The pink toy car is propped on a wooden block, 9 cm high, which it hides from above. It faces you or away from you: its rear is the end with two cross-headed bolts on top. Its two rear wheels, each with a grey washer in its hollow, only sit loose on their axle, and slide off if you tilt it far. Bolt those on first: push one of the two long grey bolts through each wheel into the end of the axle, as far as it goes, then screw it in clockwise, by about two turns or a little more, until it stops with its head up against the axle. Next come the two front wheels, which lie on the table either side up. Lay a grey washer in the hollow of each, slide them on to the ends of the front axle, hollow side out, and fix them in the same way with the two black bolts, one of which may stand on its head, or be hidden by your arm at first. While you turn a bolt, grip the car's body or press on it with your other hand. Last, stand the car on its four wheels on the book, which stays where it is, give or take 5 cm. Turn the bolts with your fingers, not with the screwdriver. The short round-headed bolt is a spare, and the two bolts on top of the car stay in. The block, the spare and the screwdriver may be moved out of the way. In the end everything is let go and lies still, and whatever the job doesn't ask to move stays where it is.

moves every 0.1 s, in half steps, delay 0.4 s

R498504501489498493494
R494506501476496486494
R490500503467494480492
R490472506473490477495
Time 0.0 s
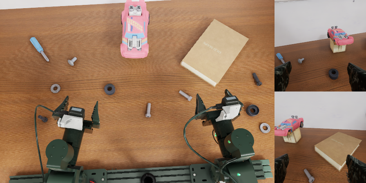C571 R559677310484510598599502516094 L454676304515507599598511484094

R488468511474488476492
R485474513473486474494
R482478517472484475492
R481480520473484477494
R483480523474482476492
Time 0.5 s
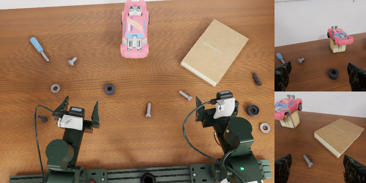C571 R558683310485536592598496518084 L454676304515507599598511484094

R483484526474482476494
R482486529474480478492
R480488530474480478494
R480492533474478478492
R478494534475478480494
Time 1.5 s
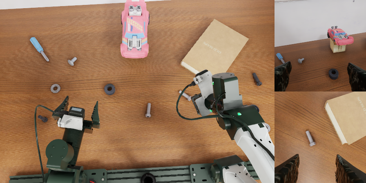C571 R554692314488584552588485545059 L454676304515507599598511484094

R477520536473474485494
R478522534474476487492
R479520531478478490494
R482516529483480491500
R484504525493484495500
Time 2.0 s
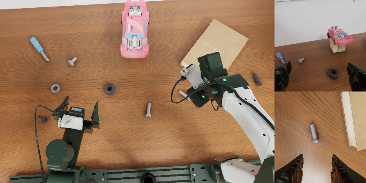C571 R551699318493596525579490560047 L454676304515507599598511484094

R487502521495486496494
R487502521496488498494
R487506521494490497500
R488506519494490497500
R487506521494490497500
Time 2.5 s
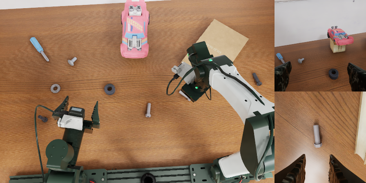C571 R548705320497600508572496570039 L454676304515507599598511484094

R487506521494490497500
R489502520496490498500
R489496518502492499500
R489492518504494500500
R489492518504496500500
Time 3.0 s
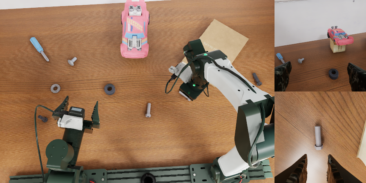C571 R548708320500600500568500573035 L454676304515507599598511484094

R491492517
R492490518
R494494513
R497498506
hold
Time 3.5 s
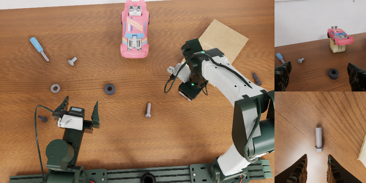C571 R547709321500600498567502574035 L454676304515507599598511484094

hold
hold
hold
hold
hold
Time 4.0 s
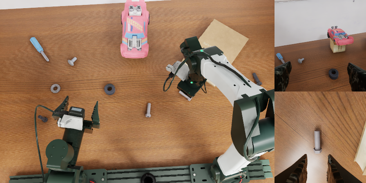C571 R546708323500600499566501575035 L454676304515507599598511484094

R497518502 L516488507499506498486
R492536502500498500500 L532476512498514497486
R490550499 L552468523496522493478
R495558491496496500500 L564446528498526489485
R502554480493498500500 L559440526500522488493
R505548476493498500500 L563446529500522488485
R506540478 L568450534500524488485
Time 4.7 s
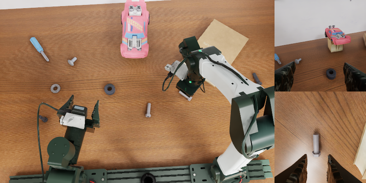C571 R545710324500600501565500576035 L457676305520509598597510480077

R504534479 L563454533500522488493
R506536478495500499500 L559462531498520489485
R504540479 L557464527501518490485
R506534478495500499500 L543464519502514492492
R506524478493500500500 L525468511503508494500
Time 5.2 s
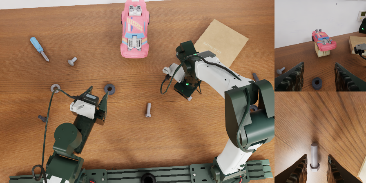C571 R544717325500600501564499577035 L470671311535511593593505464052

R506516478495502499500 L511464507506504494500
R505514481 L509464508508502493500
R505514481 L509464508507502496500
R505514481 L508466507507502496500
R504510484 L506474506505502497500
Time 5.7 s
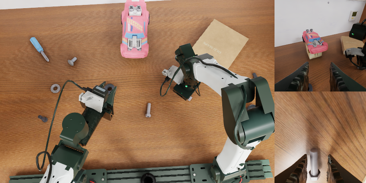C571 R544721325500600501564499577035 L477670314543513589590501457037

R503508489 L504488502
R503508489 L503494501
R503508489 L501494502
R503506489497500499472 L500496500
R503506489497500499472
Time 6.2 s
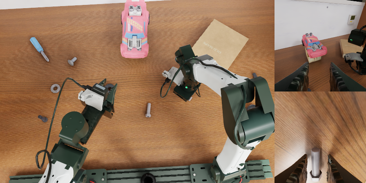C571 R545722324500600500564500577035 L478666315544510589590501456037

R504506491497502499488
R504504491
R504506491
R504504491
R502486499504500502500
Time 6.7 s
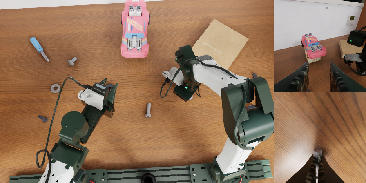C571 R545722324500600500564500577010 L478666315544509589589500455037

R498466508511502503500
R481444520515512510500
R465424539521522513500
R460424544522522515500
R444422551518532520500
R434420554516542523500
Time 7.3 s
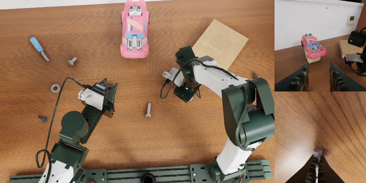C571 R545721323500600501564499577010 L478666315544509589589500455037

R420416558514550529500
R417418552511552531500
R417422544506554531500
R416426539502556531500
R416430535497556532500
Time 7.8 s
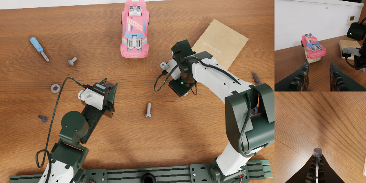C571 R538713328495600508576499565010 L478666315544509589589500455037

R417432532496556533500
R417430527493556532500
R416428523493554532500
R414426519491554533500
R417426516488554532500
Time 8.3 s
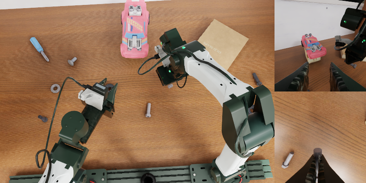C571 R524702333484598512592510538010 L478666315544509589589500455037

R417424513486552531500
R418424510484552532500
R420424505484552532500
R422424501481550532500
R444440502486538524500
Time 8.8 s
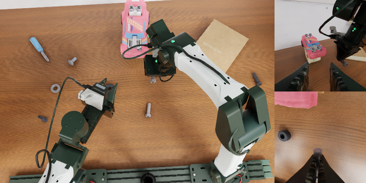C571 R510692335474596512596526507010 L478666315544509589589500455037

R448444502488534523500
R453446499487530521500
R452444500489528520500
R459448501492522518500
R464454502493518516500
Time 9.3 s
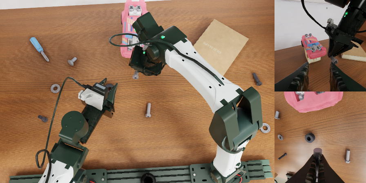C571 R498683334464593511590538477010 L478666315544509589589500455037

R469458502494516513500
R470458504495514512500
R471460503496512514500
R474460503498510513500
R474460503498510513500
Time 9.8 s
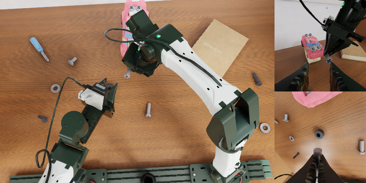C571 R492678332459591510582541461010 L478666315544509589589500455037

R474458503498510513500
R479464503499506510500
R484468505501504509500
R485472506502502508500
R487472505504500507500
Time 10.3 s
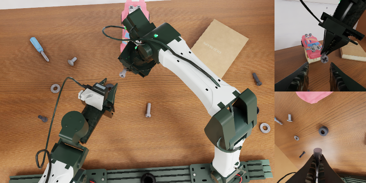C571 R489676331457590509578542454010 L478666315544509589589500455037

R488472507504500507500
R488472507504500507500
R490476506503500505500
R494486501
R496494500
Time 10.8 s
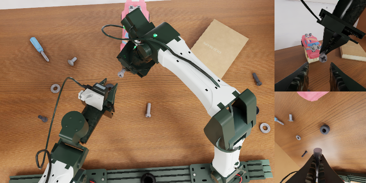C571 R488675331456589508576542451010 L478666315544510589589500455037

hold
hold
hold
hold
L510504517497500499500
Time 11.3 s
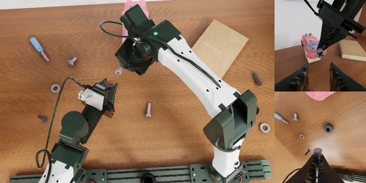C571 R486672332453588510575545451010 L478666315544510589589500455037

L518510536496500500500
L522514543491498501500
L522500543
L520476542
L518466543507498496500
L513470530505498497500
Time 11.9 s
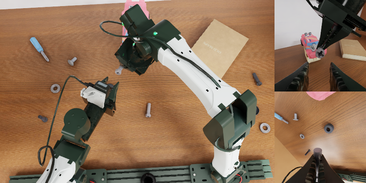C571 R486671332453588510575545451010 L480670318545513589589500455037

L509470520505498497500
L506468515507498496500
L505468513507498496500
L505468513507498496500
L505470513507498496500
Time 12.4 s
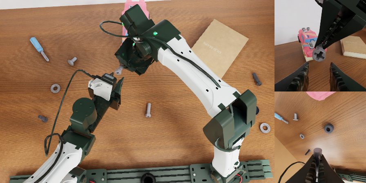C571 R486671332453588510575545451010 L483673323545517588589499455037

L503476510
L501488506
L499494503
hold
L500500500500500500473
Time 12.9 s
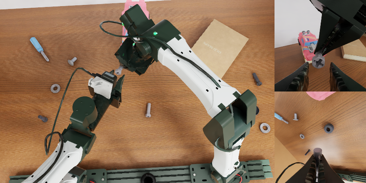C571 R486671332453588510575545451010 L483670324545514588589499455037

L500500500500500500473
L500500500500500500488
L500500500500500500493
L500500500500500500493
L500500500500500500492
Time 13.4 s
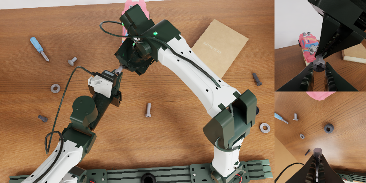C571 R486671332454588510575545451010 L483669325544513589589499455020

R500500500500500500523
R501500502500500500523
R501500502500500500514
hold
hold
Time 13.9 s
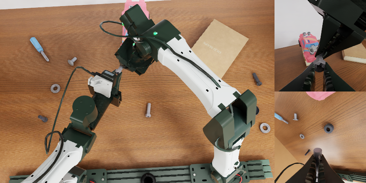C571 R486671332454588510575545451015 L483669325544513589590499455018

hold
R512482500502500499500
R523462500504498500500
R524464530520494495500
R521474557533488490500
R521494580543486482500 L490500522497508506490
R519514593546486476500 L479502544494514513490
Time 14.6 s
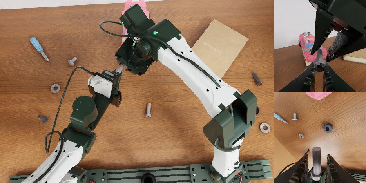C571 R487671331454589509575544451032 L483669325544513589590499455018

R519526586542488473513 L466504557493522516490
R521524576538490474513 L461504553496532516490
R522514570537490476506 L458506547496538516490
R521506552527494482500 L482502524498534513490
R522506550526494481514 L481500520502536508490
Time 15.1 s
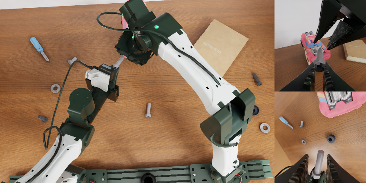C571 R487668341458588522581548466035 L480669330544517588590499455018

R520506555526496481514 L470500524501538506490
R520508562529494479507 L450504538499538505490
R520508551524496482500 L469500522503534505490
R523508551524496482514 L482502529506536503490
R523504556526498481514 L489512541504540502490
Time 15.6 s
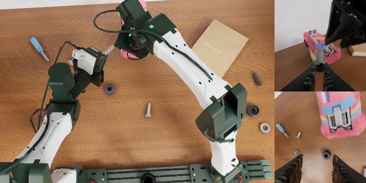C571 R488671352466587537588543480057 L468669343555525580582502443018

R525510559527498475508 L480522558499540503490
R524510549522498478500 L487516538504534502490
R525506550522498478514 L484512537512534500490
R524500553524498477514 L480518542511534496490
R525500559527498475507 L471532554508536493490
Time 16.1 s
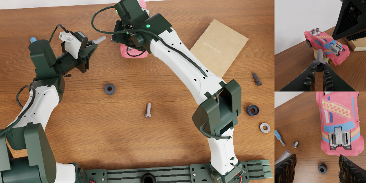C571 R489673360471583547592538488070 L461671353566528569572500431018

R525502548522500478500 L478530534506530494490
R530502547521500476510 L489522537513528490490
R529500550524500474510 L496518546515528487490
R530500556526502473505 L496532558512530484490
R530502545520502475500 L498532536507524484490
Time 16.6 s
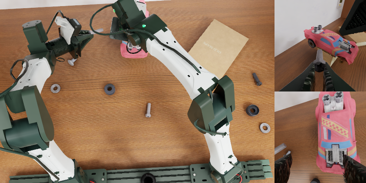C571 R489675368479579557596528496084 L456677366578528557560497420018

R531504542518502476500 L505536529507524484490
R529498543519502477500 L512532528507524484490
R528496541519504477500 L514536531507522484490
R530498536515504478500 L513538523503520485490
R527498531512504481500 L517532513499518487490
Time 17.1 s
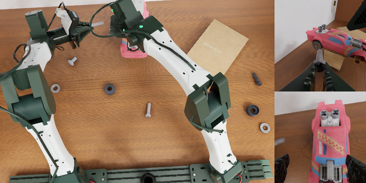C571 R491676375487574566599517500093 L455683378586520547548499412018

R523494524511504487500 L522524506497516488490
R521492520508504491500 L522520501498514489490
R518494515506504494500 L520520498497512490490
R517494513504504495500 L519522496495512491490
R517496513504504495500 L518522494493512492490
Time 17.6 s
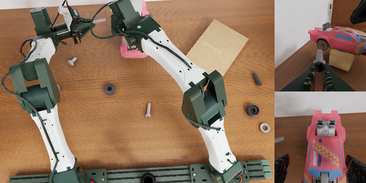C571 R493677380494569572600506502093 L456690387591512540540502408018

R517496513505504497500 L516522495495510491490
R515498510 L516522495496510493490
R510502506 L514524492492508493490
R506506499 L510522490492508493490
R501506497 L507516489494508494490
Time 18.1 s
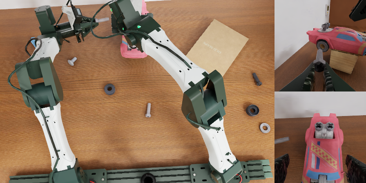C571 R494676381496568574600505502093 L458691389592510537537502407018

R501506497 L506514490494506494490
R501506497 L506514490495506496490
R501506497 L505516488494506494490
R501506497 L505516488495506496490
R501504497 L504512491495504496490
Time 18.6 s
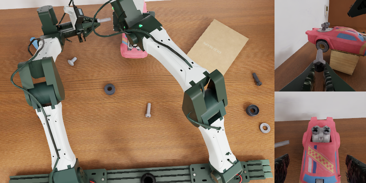C571 R495675383497566575600504500093 L460692389593509535535502406018

L503508494
L502506496
L501508497
L501508497
L501508497
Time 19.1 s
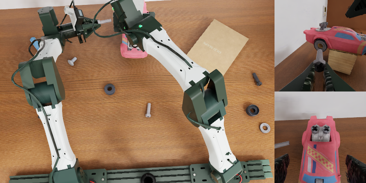C571 R495676382497567575600504500093 L460693389594507533533500406018

L499506498
hold
hold
hold
hold
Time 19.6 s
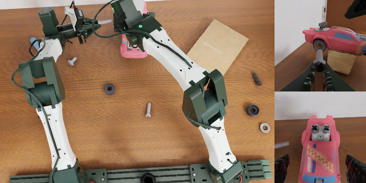C571 R496676382498567574600503500093 L460693388594507532533499405018

R499508505497502499500
R501518513
R499526519496504498500
R499532522
R499534519496504498500
R500532516496504498500
R499530514496504498500
R500532512
